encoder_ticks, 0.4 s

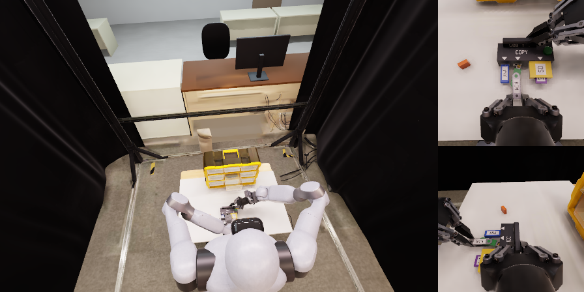R joints 14 52 -95 84 57 10 -28, 415 -8 48, 2 76 -65, 100 -2 0, 13. L joints -6 -72 95 -113 -125 -29 -75, 300 19 17, 41 1 -91, 1 -100 0, 18. Camera -80 74 1383, 63 -3 -78, -9 -100 -3
2210,2637,962,2999,2697,2160,1731,13,1975,1233,3129,758,628,1715,1196,18

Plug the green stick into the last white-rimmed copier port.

2210,2637,962,2999,2697,2160,1732,3,1975,1230,3130,758,632,1710,1195,3
